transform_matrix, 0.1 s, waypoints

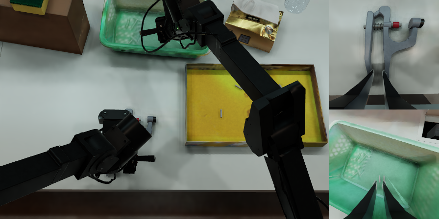R 556 -17 53, 48 24 -84, 27 -96 -11, 13. L 233 92 14, 26 -2 -96, -5 -100 1, 18. Camera 3 3 850, 39 -2 -92, 0 -100 2
right matrix: 0.834 0.271 0.481 0.556 0.174 -0.956 0.236 -0.017 0.523 -0.114 -0.844 0.053; gripper: 0.013
left matrix: 0.963 -0.049 0.263 0.233 -0.044 -0.999 -0.024 0.092 0.264 0.012 -0.964 0.014; gripper: 0.018

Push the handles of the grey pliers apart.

right matrix: 0.890 0.203 0.409 0.530 0.139 -0.974 0.180 -0.041 0.434 -0.103 -0.895 0.091
left matrix: 0.961 -0.065 0.267 0.232 -0.059 -0.998 -0.031 0.099 0.269 0.014 -0.963 0.013; gripper: 0.036
